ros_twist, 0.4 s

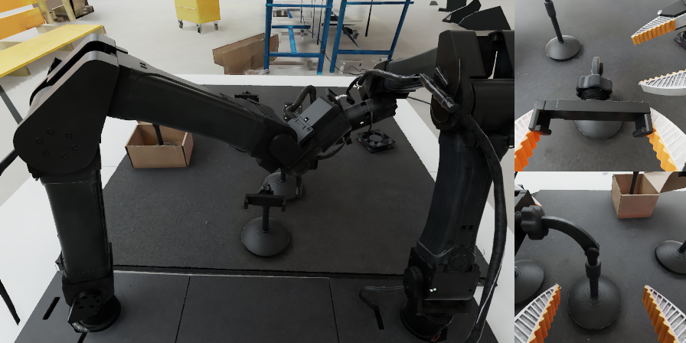R 382 -123 178, 5 87 -49, 100 -4 2, 70. L 304 -57 195, 86 -2 -51, -4 -100 -3, 73. Camera -207 -4 561, 76 2 -65, 2 -100 0

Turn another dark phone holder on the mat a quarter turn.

right_twist: {linear: {x: 0.000, y: 0.000, z: -0.003}, angular: {x: 0.01, y: 0.01, z: 0.00}}
right_gripper: {position: 0.070}
left_twist: {linear: {x: 0.000, y: 0.001, z: 0.000}, angular: {x: 0.00, y: 0.00, z: 0.00}}
left_gripper: {position: 0.058}
